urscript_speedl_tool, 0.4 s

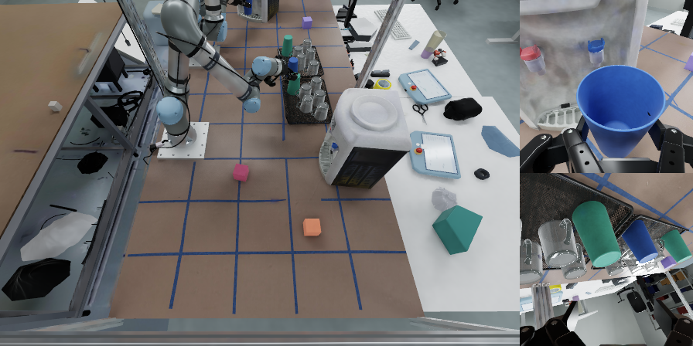R 160 798 1082, 54 52 66, -58 -33 74, 87. L -107 835 1849, 59 53 61, 72 0 -70, 69. Camera 1004, -2 88 48, 100 2 0

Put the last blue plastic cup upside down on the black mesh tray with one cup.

speedl(in_tool([-0.020, 0.004, -0.050, -0.31, -0.61, 0.22]), a=5) # right
rq_move(0) # right
speedl(in_tool([0.022, 0.009, -0.053, 0.00, 0.00, 0.00]), a=5) # left
rq_move(170) # left
